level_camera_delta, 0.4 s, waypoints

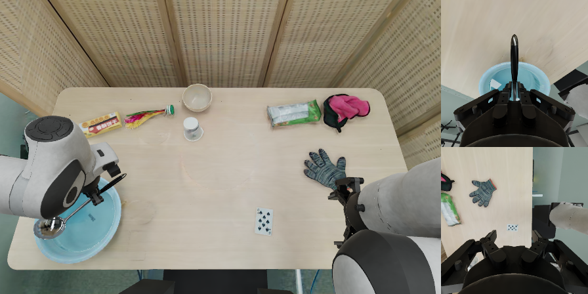R 251 491 27, 1 100 -3, -5 -3 -100, 85. L -368 662 108, -22 95 -20, 65 -1 -76, 14. Camera 797, 1 93 37, 100 -1 0

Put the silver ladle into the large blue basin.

L491530491517502480486
